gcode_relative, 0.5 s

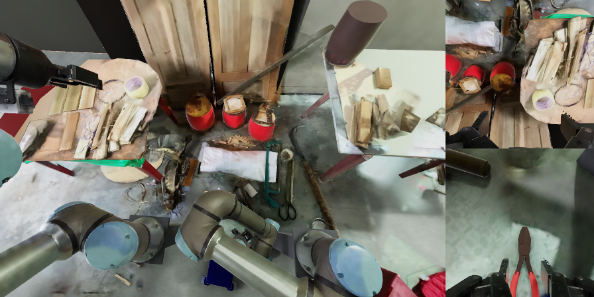R -1 -76 67, 9 -10 -99, -75 -66 0, 42. L 375 387 953, 47 3 -88, -2 100 2, 88. Camera 79 0 1292, 38 6 -92, 7 -100 -4

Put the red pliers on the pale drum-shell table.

T1 G91 G1 X2.0 Y-5.0 Z-30.3 A0.0 B0.0 C0.0 S42.3
